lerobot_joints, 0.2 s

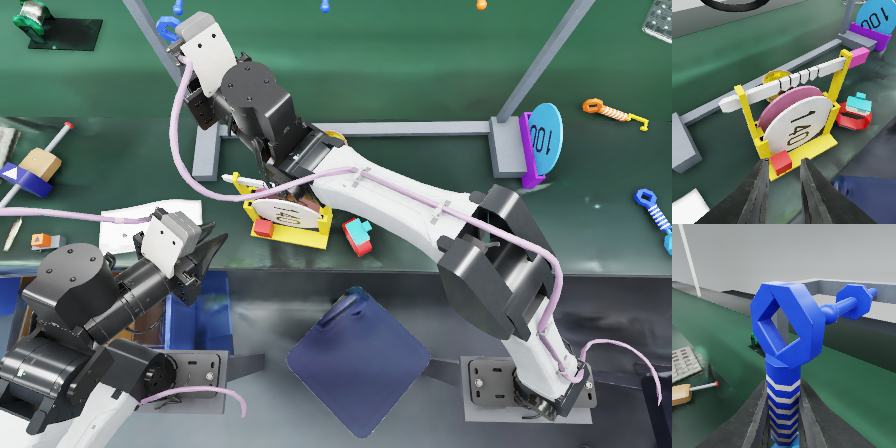R joints 53 131 107 25 8 1, 428 223 286, 71 71 0, 71 -71 -2, 16. L joints -18 22 21 -26 19 10, 202 191 188, 71 -56 -43, -62 -78 -1, 20. Camera 55 3 715, 30 2 -95, 2 -100 -2
{"right_j1.pos": 53.0, "right_j2.pos": 131.4, "right_j3.pos": 106.6, "right_j4.pos": 25.0, "right_j5.pos": 8.1, "right_j6.pos": 0.9, "right_grip.pos": 17, "left_j1.pos": -17.5, "left_j2.pos": 22.2, "left_j3.pos": 21.4, "left_j4.pos": -26.2, "left_j5.pos": 18.8, "left_j6.pos": 9.7, "left_grip.pos": 22}

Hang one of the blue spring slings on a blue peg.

{"right_j1.pos": 52.2, "right_j2.pos": 132.7, "right_j3.pos": 108.4, "right_j4.pos": 24.2, "right_j5.pos": 7.3, "right_j6.pos": 0.3, "right_grip.pos": 0, "left_j1.pos": -17.5, "left_j2.pos": 22.2, "left_j3.pos": 21.4, "left_j4.pos": -26.2, "left_j5.pos": 18.8, "left_j6.pos": 9.7, "left_grip.pos": 22}
